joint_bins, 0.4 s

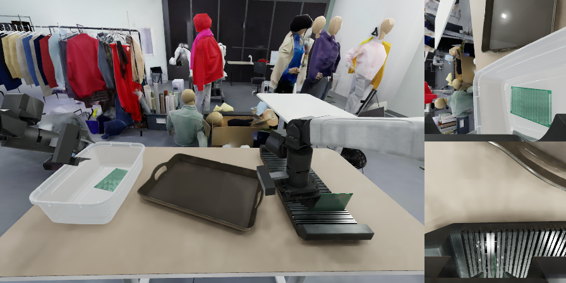R joints 26 128 110 -74 10 -65, 397 -290 69, 5 -17 -98, 100 2 5, 29. L joints 6 106 83 -23 38 104, 518 383 163, 60 -57 -57, -61 14 -78, 48. Camera -16 17 477, 89 -4 -46, -3 -100 3

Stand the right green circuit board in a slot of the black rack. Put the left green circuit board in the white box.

129 127 141 113 127 129 123 128 128 128 128 128 128 167
